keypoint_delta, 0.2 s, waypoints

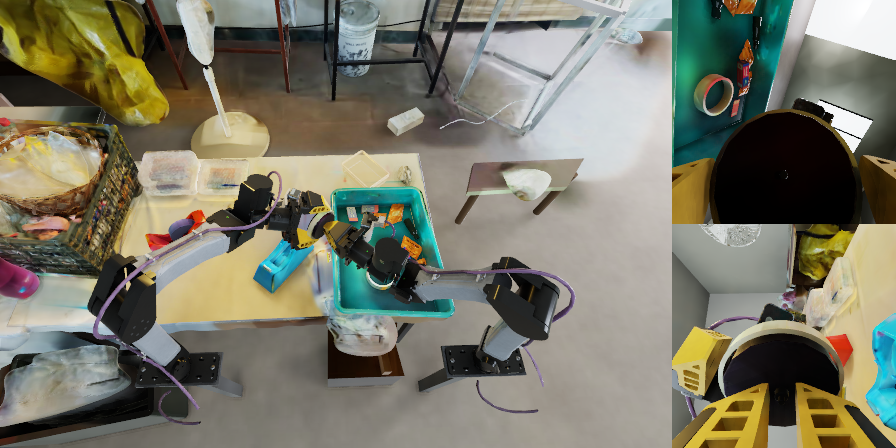R -4 765 430, -76 2 65, 2 100 -1, 13. L -26 763 445, 93 34 11, 29 -90 34, 92. Camera 987, 2 87 50, 100 -2 0

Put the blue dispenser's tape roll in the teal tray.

R500501501501511500500486500 L500500500501496502498504499
